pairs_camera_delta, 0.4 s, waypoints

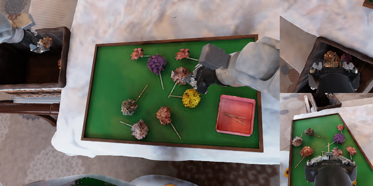R 135 -38 757, -35 6 94, 34 -92 19, 1. L -405 -208 1070, 17 1 99, 47 88 -9, 50. Camera 914, -28 -29 -91

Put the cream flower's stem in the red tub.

R: position x=+116 y=+61 z=-9 rotation rx=-2.9 ry=+6.0 rz=-2.9 grip=-1 | L: position x=+38 y=+38 z=+153 rotation rx=+2.0 ry=+4.3 rz=-1.2 grip=-42
